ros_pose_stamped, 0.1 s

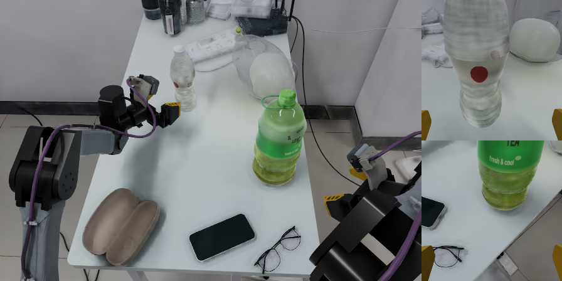R 283 -358 176, 56 60 -57, 72 -69 -2, 93. L 605 66 114, 75 -64 -16, -64 -77 3, 93. Camera -109 -119 806, 63 5 -78, 5 -100 -3
right_pose: {position: {x: 0.2826, y: -0.3582, z: 0.1763}, orientation: {x: -0.816, y: -0.344, z: -0.424, w: 0.191}}
right_gripper: {position: 0.0930}
left_pose: {position: {x: 0.6049, y: 0.0664, z: 0.1145}, orientation: {x: 0.718, y: -0.250, z: 0.606, w: 0.233}}
left_gripper: {position: 0.0930}

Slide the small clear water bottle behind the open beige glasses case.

right_pose: {position: {x: 0.2826, y: -0.3581, z: 0.1763}, orientation: {x: -0.816, y: -0.343, z: -0.424, w: 0.192}}
right_gripper: {position: 0.0928}
left_pose: {position: {x: 0.6153, y: 0.0676, z: 0.1370}, orientation: {x: 0.705, y: -0.236, z: 0.633, w: 0.216}}
